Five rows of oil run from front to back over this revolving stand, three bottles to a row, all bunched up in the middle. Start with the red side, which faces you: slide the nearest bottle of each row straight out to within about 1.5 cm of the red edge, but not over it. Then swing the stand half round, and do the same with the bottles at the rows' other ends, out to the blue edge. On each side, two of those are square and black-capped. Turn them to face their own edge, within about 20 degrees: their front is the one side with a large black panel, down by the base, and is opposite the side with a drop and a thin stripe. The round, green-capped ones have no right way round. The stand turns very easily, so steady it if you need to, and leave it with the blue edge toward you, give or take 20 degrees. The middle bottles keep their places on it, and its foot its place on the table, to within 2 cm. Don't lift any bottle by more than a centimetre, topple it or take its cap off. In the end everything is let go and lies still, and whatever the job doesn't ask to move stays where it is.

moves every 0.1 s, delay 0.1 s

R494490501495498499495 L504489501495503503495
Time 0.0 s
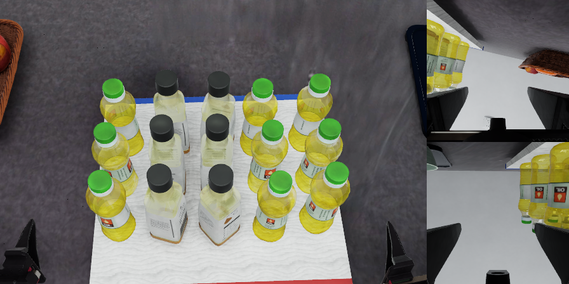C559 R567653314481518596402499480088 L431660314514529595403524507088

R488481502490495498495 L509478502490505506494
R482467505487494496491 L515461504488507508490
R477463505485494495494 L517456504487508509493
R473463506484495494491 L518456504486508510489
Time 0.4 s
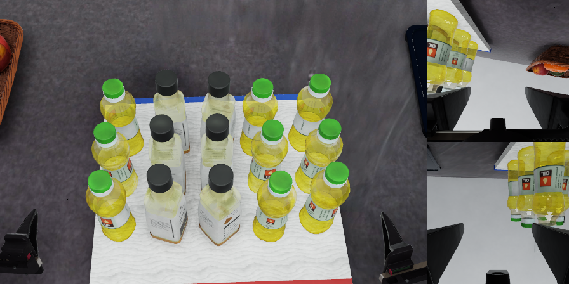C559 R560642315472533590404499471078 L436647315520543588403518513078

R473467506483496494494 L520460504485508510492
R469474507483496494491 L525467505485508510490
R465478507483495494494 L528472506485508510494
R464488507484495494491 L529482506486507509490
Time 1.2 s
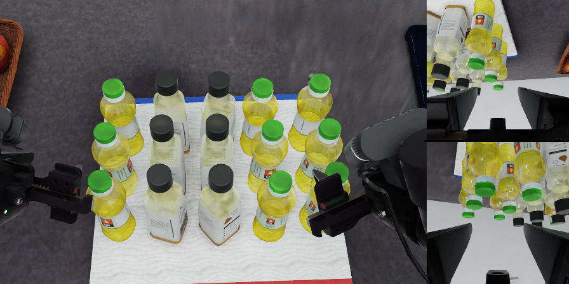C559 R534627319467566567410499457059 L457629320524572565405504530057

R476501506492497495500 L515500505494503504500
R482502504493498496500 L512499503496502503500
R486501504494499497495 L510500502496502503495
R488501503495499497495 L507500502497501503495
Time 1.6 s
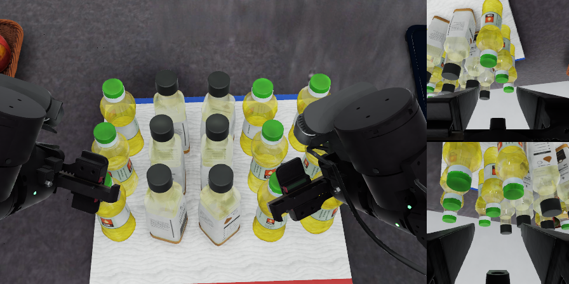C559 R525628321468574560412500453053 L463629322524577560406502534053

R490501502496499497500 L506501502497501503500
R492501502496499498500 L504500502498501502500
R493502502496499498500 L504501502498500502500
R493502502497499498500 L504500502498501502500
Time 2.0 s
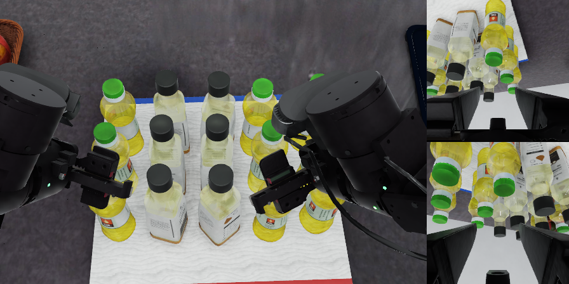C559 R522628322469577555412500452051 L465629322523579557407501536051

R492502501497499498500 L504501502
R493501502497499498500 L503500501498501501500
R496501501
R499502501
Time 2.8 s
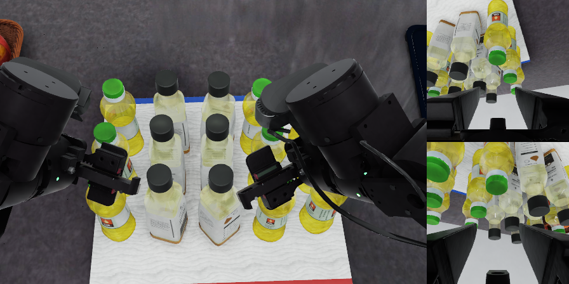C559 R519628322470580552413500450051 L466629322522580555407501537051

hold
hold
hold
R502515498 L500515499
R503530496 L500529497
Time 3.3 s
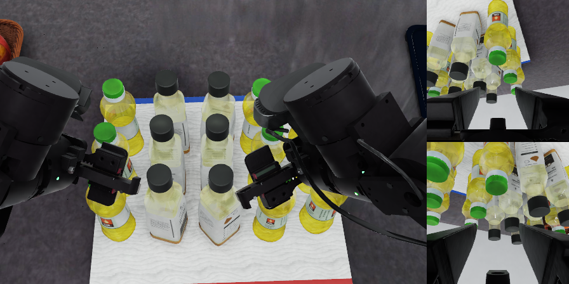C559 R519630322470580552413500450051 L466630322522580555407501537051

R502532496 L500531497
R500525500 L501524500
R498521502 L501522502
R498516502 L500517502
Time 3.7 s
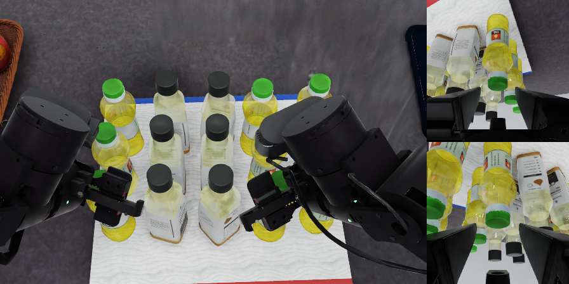C559 R520642320471581551413500450051 L466642321522581554407500537051

R499510502 L501509502
R499503502501500501466 L501502502502500500466
R500501501501500500466 L500501501501500500466
R499497500501500500479 L499497501501500500478
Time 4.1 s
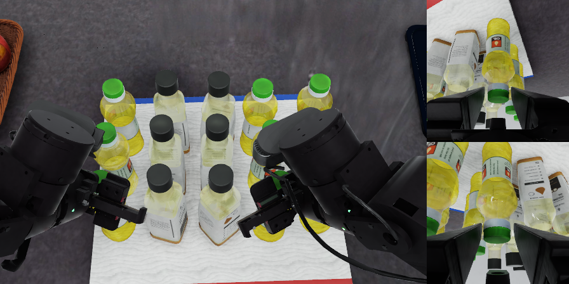C559 R520644321470580552413500450027 L466645321522581554407501537027

R500495500501500500490 L499495501501500500490
R500495496501500500490 L500495495501500500490
R500496492501500501490 L500496491501500500490
R499496482 L500496480
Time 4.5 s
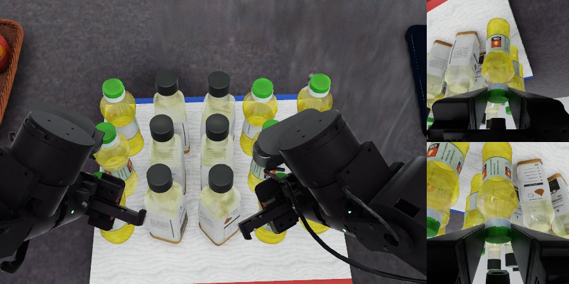C559 R520644319470581551414500450027 L466644319522582553408500539027

R500497475 L499497472
R500497475 L499498471
R500497479 L498498475502498499490
R500496487502502501490 L498498485502497499490
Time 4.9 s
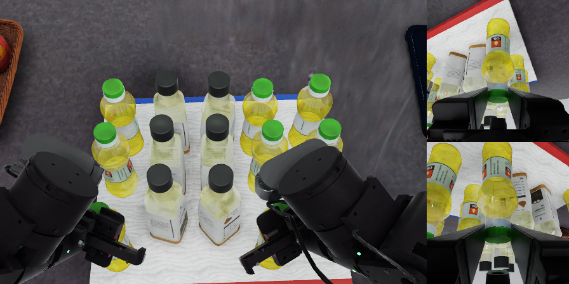C559 R520644309470581550414500449027 L467644308523582553408500540027

R501496493 L497497493502497499490
R501499500502502501490 L498500499502497500490
R501503502 L498502502503498500490
R500502503 L498502503
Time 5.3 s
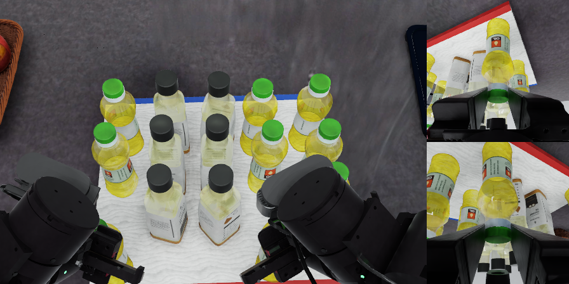C559 R520644306470581551414499450027 L467645305523581554408500538027

R500501502 L499502502
R500501502502501500524 L499501502501499500524
R500501502501501499524 L498501502501499501524
R500484501501501499517 L498485501501499501517
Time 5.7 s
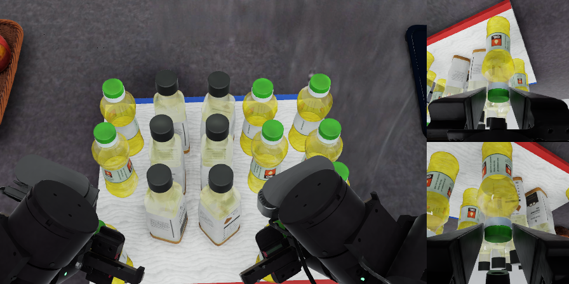C559 R520645307470580552413499450048 L467645305523581554408501538048

R500467501 L498468501
R508473507 L505471507500499500500
R516493511 L510486510498499502500
R524503518 L518496516496500503500
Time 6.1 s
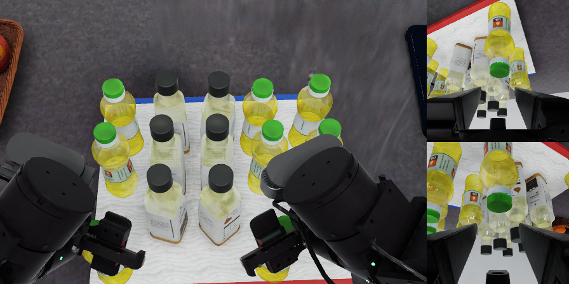C559 R522636310470579553412500452050 L469636308522581555407500537050

R524501521 L522494520497499501500
R516500514 L516496514
R512499512 L514498512499499500500
R512500512 L514498513498500500500
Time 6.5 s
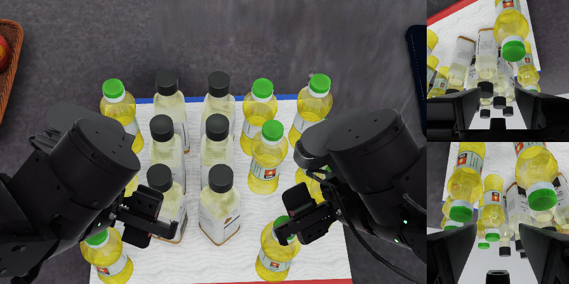C559 R530636316471580552412500452050 L476634314521582553407500537050

R513499514 L515499513
R509499511 L512498510
R507498509 L510499508499499500500
R505498507501499500500 L508499507
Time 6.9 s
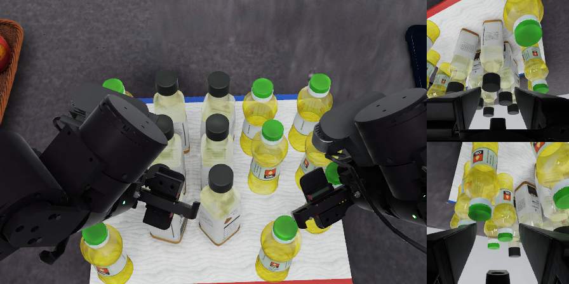C559 R535636321471580552412500452050 L481634318520583551407500537050

R504498506 L506500506
R504498506 L505500505
R504498506 L505500505499500501500
R504498506 L506500505
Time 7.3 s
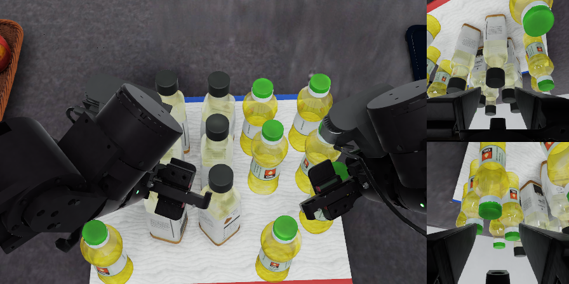C559 R537636323472580553412500452050 L483634320520584551407500536050

R503499505 L504501504
R501498503 L502501502
R499498501
R498498501
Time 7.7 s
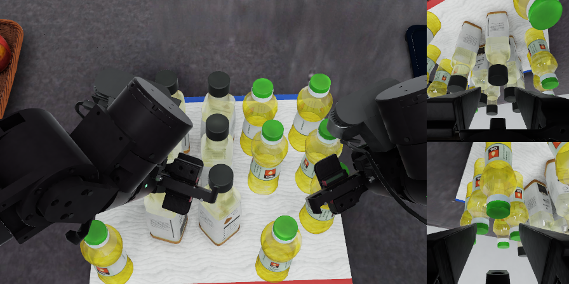C559 R538636324472580553412501452050 L485634321520584551407500536050

R498499501
R498499500
R499498500
hold
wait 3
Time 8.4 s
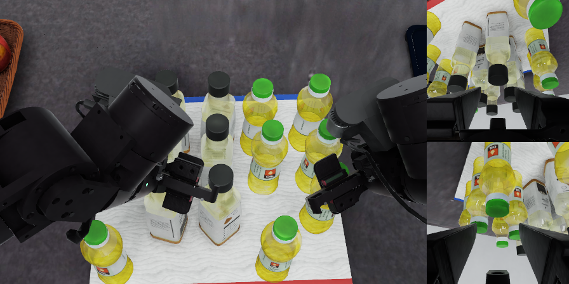C559 R538636324471580553413500451050 L485634321519584550407500536050

R500514501 L499514500
R500528502 L499528501
R500526501 L500525501
R500514501 L502511502
R499504501501501501466 L502501502501500498467
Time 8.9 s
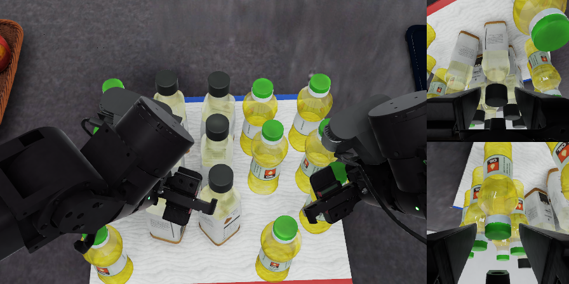C559 R538643324471580553413500451050 L484642321519585549407500536050

R500503500500501500466 L500500500501500499467
R500499500500501500479 L500497500501500499478
R501496499500500500490 L500494500501500500487
R501497494499500500490 L503494496501507500487
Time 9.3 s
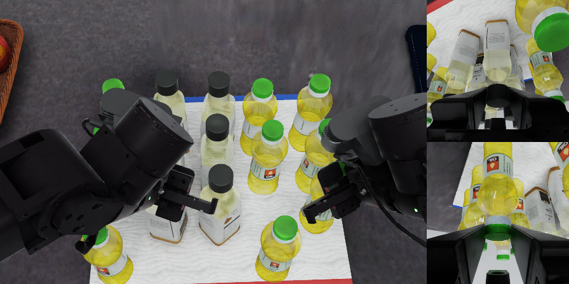C559 R538644324471580553413500451027 L484642321519585549407500536030

R500497489500501500490 L506495492501513499487
R499498478 L507495487502520498490
R500499469 L506495484502522498490
R501500468 L505495483502523499490
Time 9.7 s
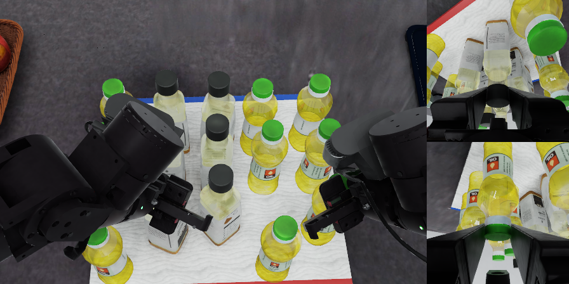C559 R538643315471580552413500451027 L485642315529586542417501556030

R501500472 L505495482502524499490
R501500482 L504495482503524498490
R502499490 L504495481503524498490
R502501498 L504495482503524498490
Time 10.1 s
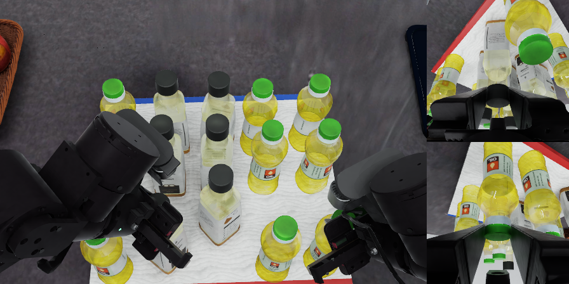C559 R538643308470580552413500451027 L485642309538586534433500574030

R501504500 L505496481502524498490
R501503502 L504496484502524498490
R500501502 L504496488502524498490
R500501502501501501524 L503495492502525498490
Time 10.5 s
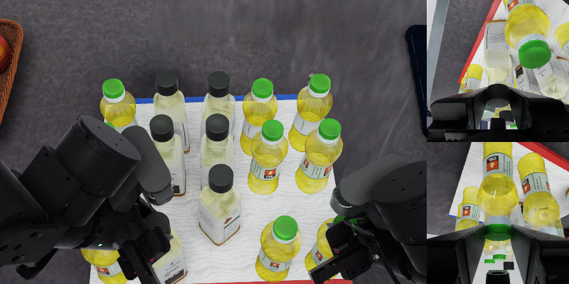C559 R538644307471580553413500451027 L485642304547586522456501590030

R500501502500501501524 L504495494501525498490
R501494501500500500517 L504495496501521498490
R501489500 L505495497501515497490
R501486499 L504495497501511497490
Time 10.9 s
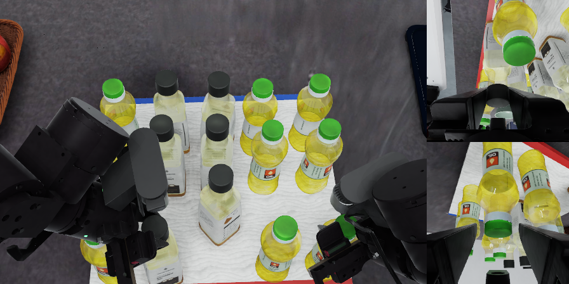C559 R538640308470578554413499452050 L485642303550586511479500598030

R501490498 L505495497500509497490
R502493498 L505495497500508497490
R502494499 L505495497500507497490
R501493499 L504495497500507497490
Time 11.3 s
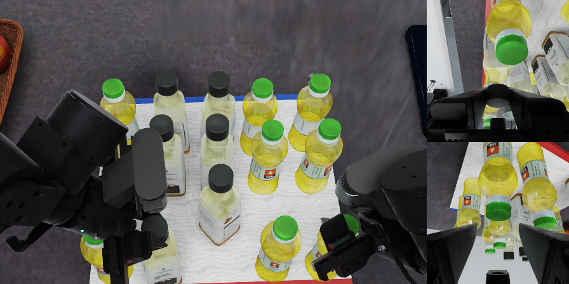C559 R538637308470579554413499452050 L485642303550586507486500599030

R501493499 L504495497500506497490
R501497499 L504495498500511497490
L504495500500515497490
R501501499 L505495499500512496490
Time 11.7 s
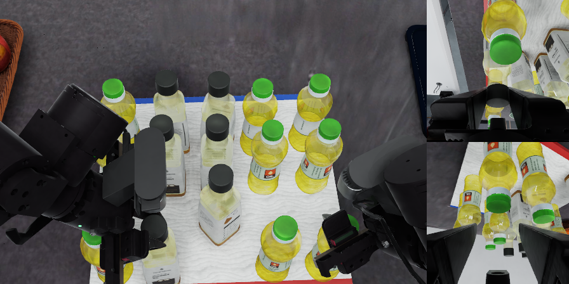C559 R538636308470579554413500452050 L485642304551586502495501600030

L505495497500507496490
L505495496500504497490
L504495497500503497490
L504495497500502497490
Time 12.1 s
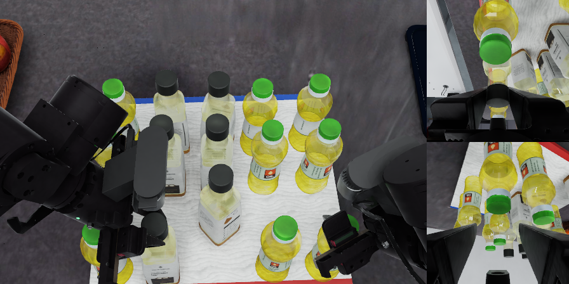C559 R538636308470579553413500451050 L485642304551586500499500600030

L505495497499502496490
L504496498500502497490
L503496499
L501498500
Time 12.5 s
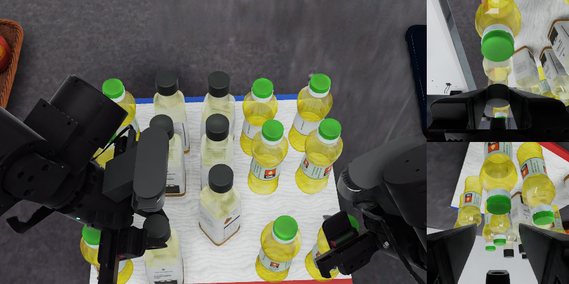C559 R538636308470579553413500452050 L486642303553585498501501600030

L501498500
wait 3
L501500503
L502500506
L502503505
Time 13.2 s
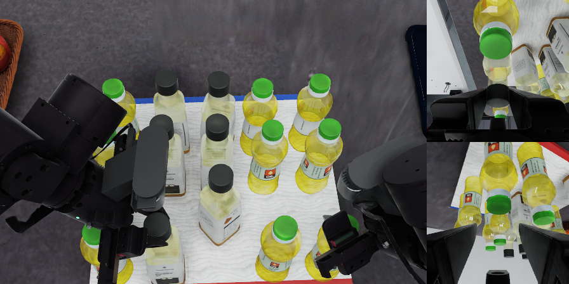C559 R538636308470579553413500452050 L486641304554584499501500600030

L501506503
L500506501
L499506500
L499505500498500501521
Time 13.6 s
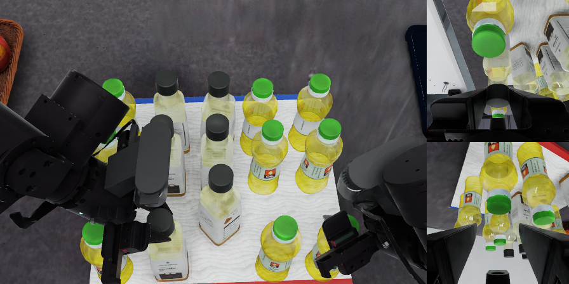C559 R538636308470579553413500452050 L487641305554584500501499600030

L499504500498499501521
L499487500499499501516
L497473500
L503478504499505504500
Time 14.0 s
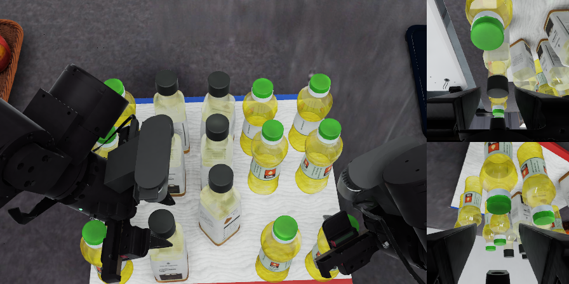C559 R538636308470579553413500452050 L488635306556583501502498600049

L507494507498510508500
L514505512498514510500
L518504514499516509500
L511505509499511507500
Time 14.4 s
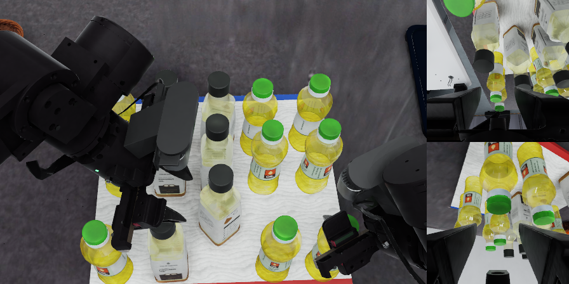C559 R538636308470579553413500452050 L495631311551585492517499599049

L507508507499509507500
L507507508500509507500
L509509510500509507500
L506510507499507508500
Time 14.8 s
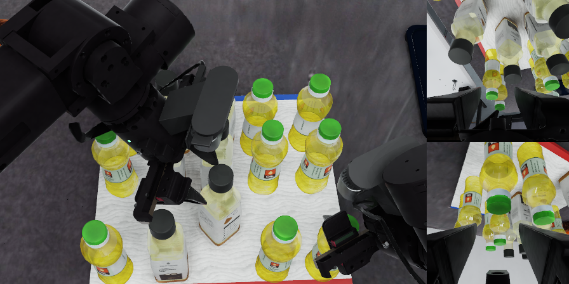C559 R538636308470579553413500452050 L501631316546588487529498596049

L504509505499506507500
L501510503499506506500
L500510503499505506500
L500510503499505506500
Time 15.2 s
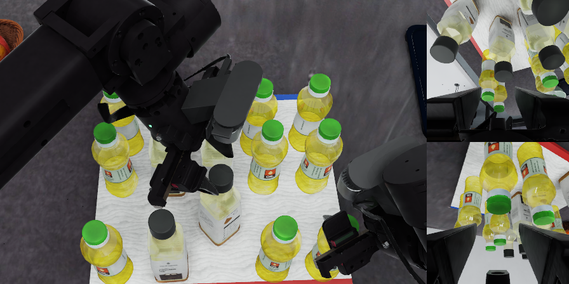C559 R538636308470579553413500452050 L503631318544589485536498593049

L501510502499505506500
L500510502499505506500
L498509501499503506500
L496509499499501505500
